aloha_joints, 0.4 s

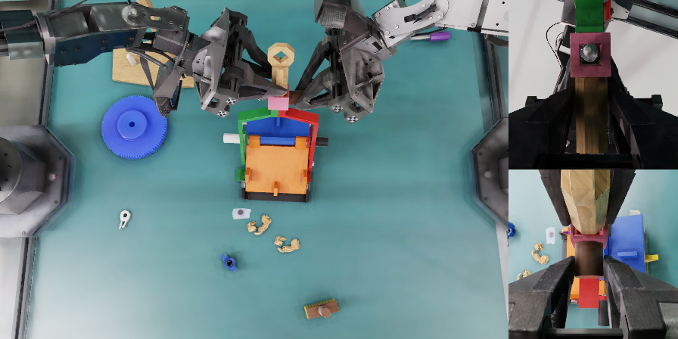R joints -25 -4 30 50 39 -48, 89 -49 194, -21 71 -67, 94 -4 -33, 19. L joints 24 2 29 -81 30 -99, 99 -12 218, -20 -86 -46, 95 -5 -31, 21. Camera -156 -7 792, 22 4 -97, 0 -100 -5
[0.412, 0.032, 0.513, -1.415, 0.532, -1.732, 0.28, -0.429, -0.072, 0.521, 0.878, 0.685, -0.841, 0.26]

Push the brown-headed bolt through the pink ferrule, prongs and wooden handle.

[0.415, 0.029, 0.512, -1.408, 0.534, -1.739, 0.43, -0.427, -0.068, 0.518, 0.882, 0.682, -0.841, 0.00]
